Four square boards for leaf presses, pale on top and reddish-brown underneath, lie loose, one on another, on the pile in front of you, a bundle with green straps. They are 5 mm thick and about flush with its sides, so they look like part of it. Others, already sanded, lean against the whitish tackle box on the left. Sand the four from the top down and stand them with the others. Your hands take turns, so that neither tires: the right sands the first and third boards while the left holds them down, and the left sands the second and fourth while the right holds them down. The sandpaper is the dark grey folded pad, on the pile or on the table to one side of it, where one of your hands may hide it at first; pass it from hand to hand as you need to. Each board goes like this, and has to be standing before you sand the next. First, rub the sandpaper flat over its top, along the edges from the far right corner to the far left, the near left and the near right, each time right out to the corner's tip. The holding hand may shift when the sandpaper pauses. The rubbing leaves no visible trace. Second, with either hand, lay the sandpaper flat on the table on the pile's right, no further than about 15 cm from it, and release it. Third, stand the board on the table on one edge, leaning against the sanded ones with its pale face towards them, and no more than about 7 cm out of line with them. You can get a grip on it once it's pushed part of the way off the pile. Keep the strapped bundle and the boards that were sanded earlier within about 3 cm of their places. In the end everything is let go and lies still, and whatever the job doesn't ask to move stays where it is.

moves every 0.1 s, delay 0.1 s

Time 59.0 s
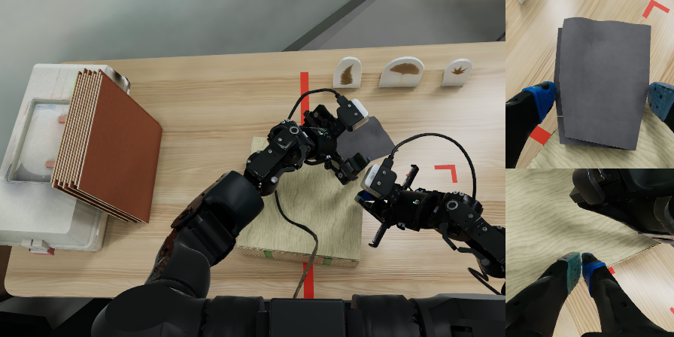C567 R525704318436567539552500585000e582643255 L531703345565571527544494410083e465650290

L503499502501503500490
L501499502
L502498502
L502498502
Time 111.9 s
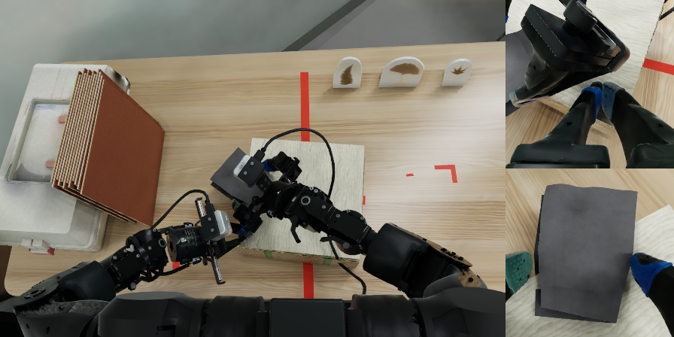C567 R472709329441566547559495581084e546660273 L478707302584549525528502404000e416640259

R501503496 L470492498499501504500
R501503497 L464486500499500503500
R501503497 L473480513
R501503497 L480477523500498497500
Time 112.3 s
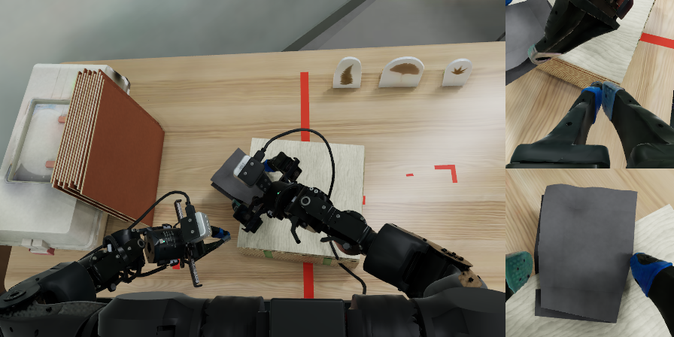C567 R473709329441566547559495581084e546660273 L466707301580556522527501404000e413635258

R501503497 L488481522502497497500
R500503497 L498488527502496498500
R500502498 L508492535501496498500
R500502499 L511490543502495498500e508508521
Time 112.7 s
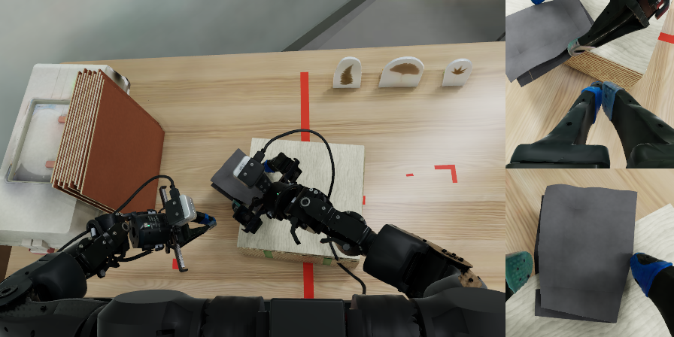C567 R473709328442566547559495581084e546660273 L461703309578558524530500405000e412634260

R500502499 L509491542501495499500e509506523
L508494540501496500500
L510493539501496498500
L510492539501496498500
